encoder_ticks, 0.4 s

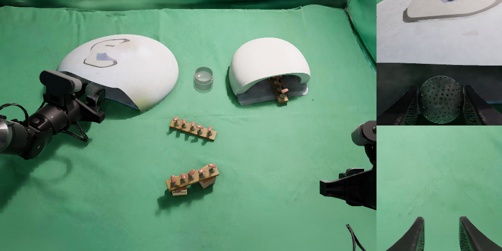R joints 11 49 -33 -8 49 12, 200 -286 152, 49 -2 -87, -1 -100 1, 29. L joints -4 120 -49 26 -44 -7, 473 208 32, 84 -38 -39, -41 -91 0, 39. Camera -1 -13 681, 50 0 -86, -1 -100 0
2168,2605,1678,1959,2604,2190,29,2006,3415,1491,2349,1543,1972,39

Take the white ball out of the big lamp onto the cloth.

2168,2605,1678,1959,2604,2190,30,2003,3314,1551,2252,1663,2143,35
